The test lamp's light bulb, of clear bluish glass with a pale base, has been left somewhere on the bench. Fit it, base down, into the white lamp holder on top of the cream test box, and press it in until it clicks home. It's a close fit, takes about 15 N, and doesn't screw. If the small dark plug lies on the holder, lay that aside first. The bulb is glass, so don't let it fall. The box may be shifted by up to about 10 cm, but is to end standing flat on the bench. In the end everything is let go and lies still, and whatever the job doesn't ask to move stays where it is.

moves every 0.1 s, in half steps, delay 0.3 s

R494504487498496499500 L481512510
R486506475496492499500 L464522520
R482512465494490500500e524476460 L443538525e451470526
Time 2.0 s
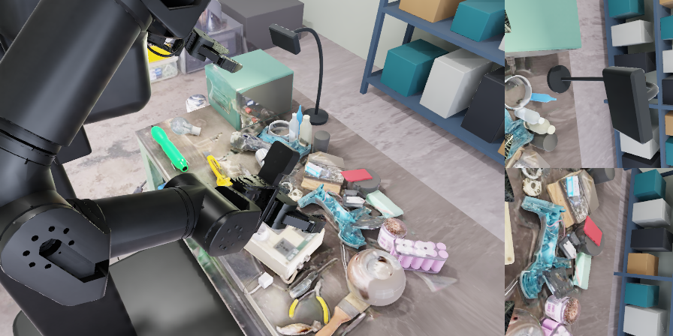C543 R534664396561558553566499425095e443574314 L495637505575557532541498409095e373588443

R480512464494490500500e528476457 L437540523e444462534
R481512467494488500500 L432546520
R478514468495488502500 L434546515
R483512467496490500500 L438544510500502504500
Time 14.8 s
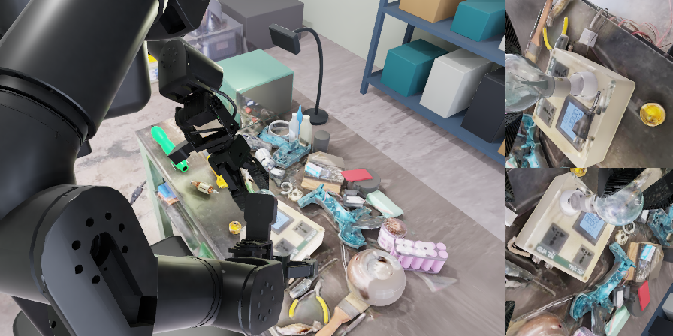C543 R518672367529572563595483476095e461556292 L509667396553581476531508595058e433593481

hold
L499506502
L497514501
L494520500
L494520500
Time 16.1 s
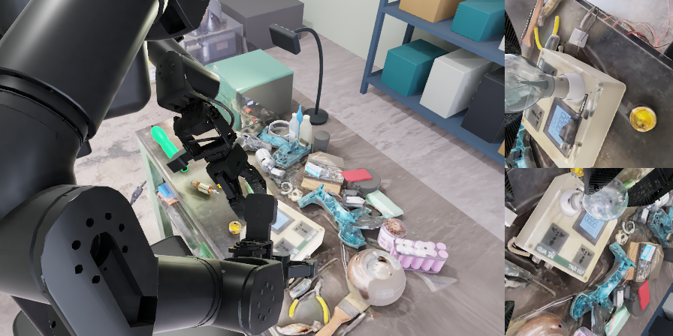C543 R518672367529572563595483476095e461556292 L508672395553581476531508595058e432594479

hold
L500508500
L499516502
L497516501
L496514505
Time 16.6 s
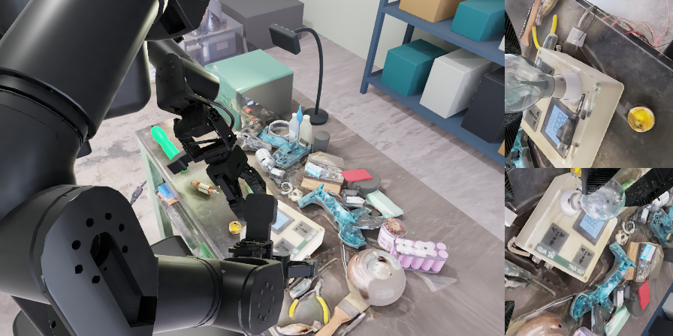C543 R518672367529572563595483476095e461556292 L508673395553581476531508595058e432594479

L491516505
L489520506
L486522509
L485526511
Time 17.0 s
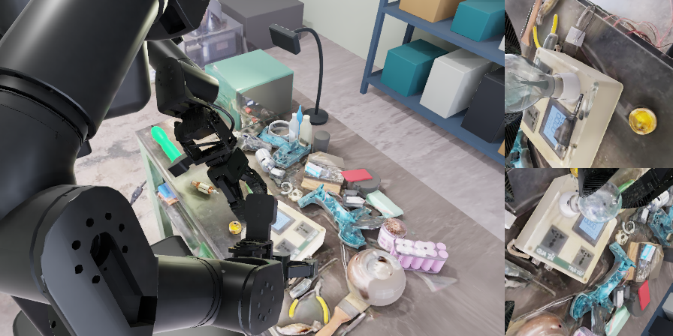C543 R518672367529572563595483476095e461556292 L509674395554580475531509595059e432594479

L483524510
L486520509
L491510507
L497498503
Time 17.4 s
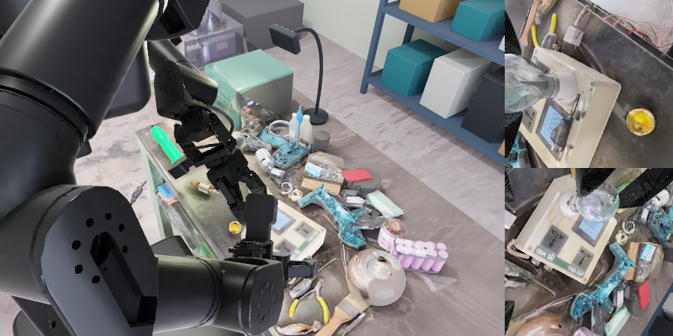C543 R518672367529572563595483476095e461556292 L509675395554580475531509595059e431594479

L497494503
L501490503
L504492501
L506492500
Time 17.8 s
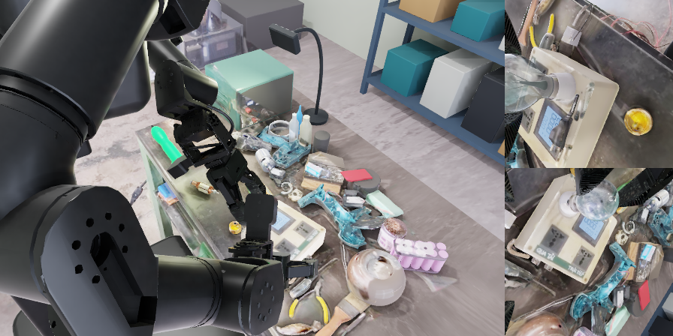C543 R518672367529572563595483476095e461556292 L508675395553581476531508595058e432594478

L506494500
L506494500
L506494500
L506494500
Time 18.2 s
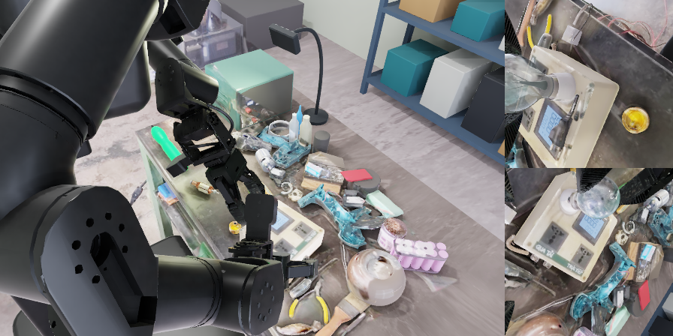C543 R518672367529572563595483476095e461556292 L508675395552582476531508595058e432594479

L506494500
L504496501
L504498501
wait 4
L500504500
L500506500
L498506499500500500526
L497504497500500500526
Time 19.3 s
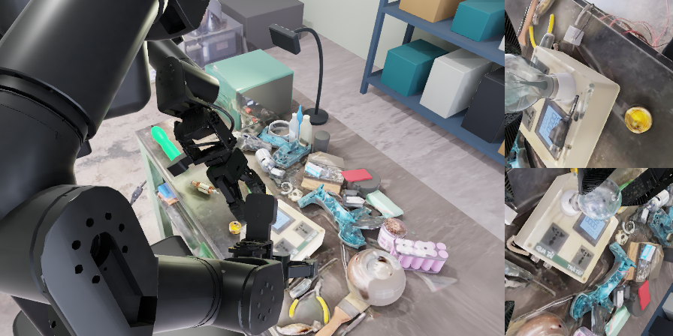C543 R518672367529572563595483476095e461556292 L508675395553582476531508595058e432594479

L495504496499502502522
L493504497501502503511
L484488502
L476472506
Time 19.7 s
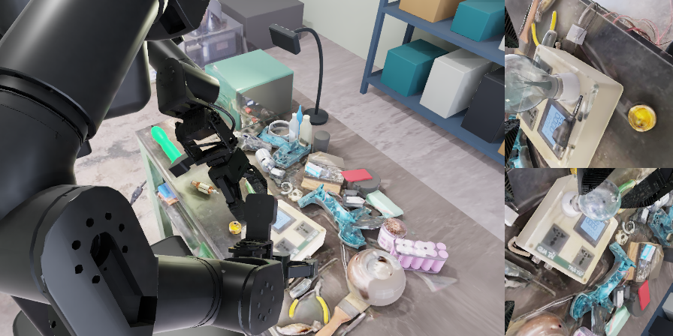C543 R518672367529572563595483476095e461556292 L509675395553581476531508595080e432594479

L470454512
L466442517
L469444514
L474454511
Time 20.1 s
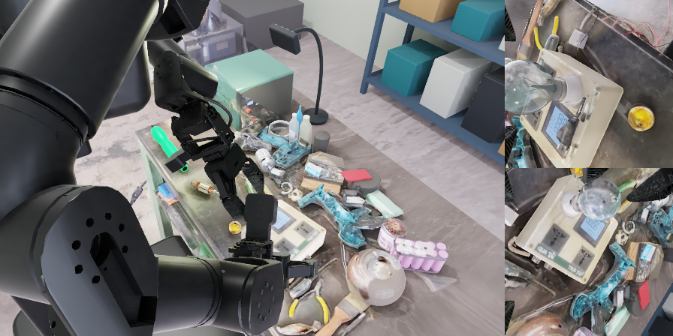C543 R518672367529572563595483476095e461556292 L506669396553582476531508595083e431593481

L484476507
L492494503
L495504502
L494506504
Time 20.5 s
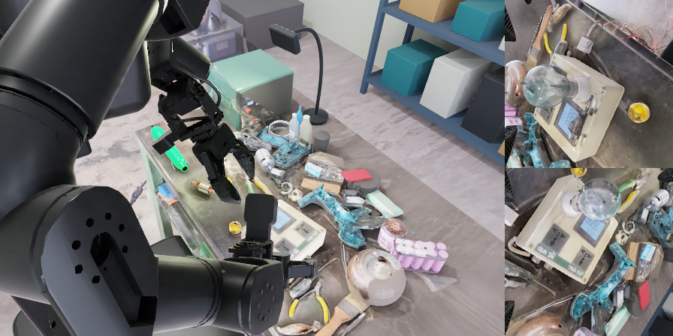C543 R518672367529572563595483476095e461556292 L502659398553581476531508595083e428592485

L494506504
L495504502
L496502499
hold
hold
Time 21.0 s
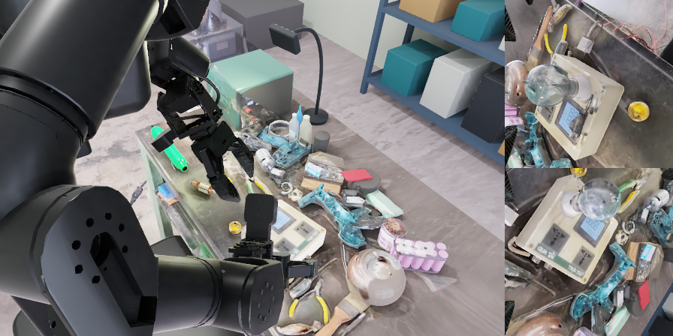C543 R518672367529572563595483476095e461556292 L502659398553581476531508595083e428592486

hold
hold
hold
hold
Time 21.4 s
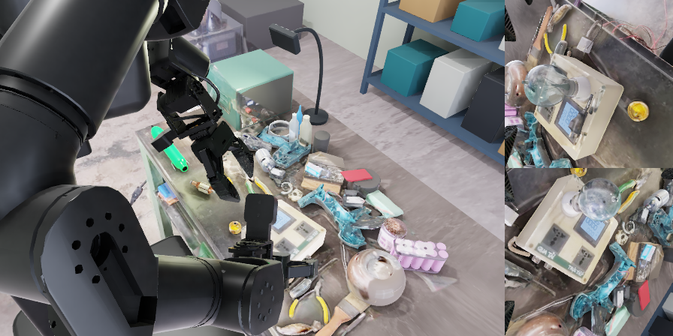C543 R518672367529572563595483476095e461556292 L501659398553582476531508595083e428592486

hold
hold
hold
hold
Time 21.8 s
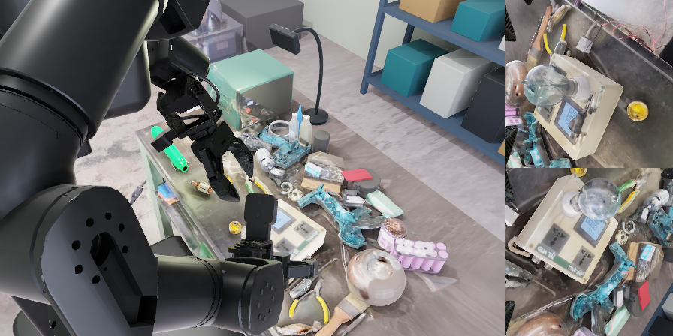C543 R518672367529572563595483476095e461556292 L501660398553582476531508595083e428592486

hold
hold
hold
hold
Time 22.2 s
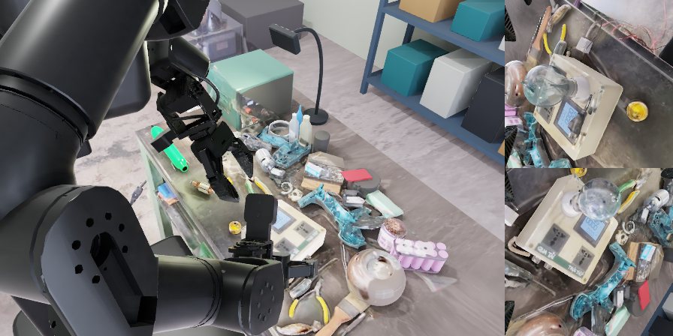C543 R518672367529572563595483476095e461556292 L501660398553582476531508595083e428592486

done
